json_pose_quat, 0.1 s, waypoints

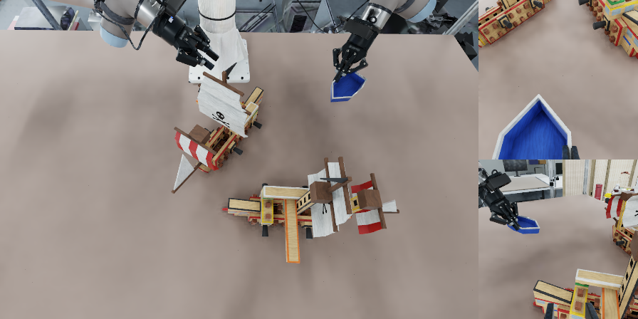R 255 -21 227, 31 80 -52, 93 -37 0, 37. L 232 421 131, 44 -33 -83, -75 -64 -15, 5. Camera 803 7 704, -42 7 -91, 6 100 5
{"right": {"position": [0.255, -0.021, 0.227], "rotation": [0.277, -0.721, -0.490, -0.404], "gripper": 0.037}, "left": {"position": [0.232, 0.421, 0.131], "rotation": [0.053, 0.860, -0.420, 0.283], "gripper": 0.005}}

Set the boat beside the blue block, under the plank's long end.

{"right": {"position": [0.249, 0.060, 0.277], "rotation": [0.302, -0.705, -0.574, -0.287], "gripper": 0.038}, "left": {"position": [0.207, 0.322, 0.171], "rotation": [0.116, 0.765, -0.574, 0.269], "gripper": 0.000}}
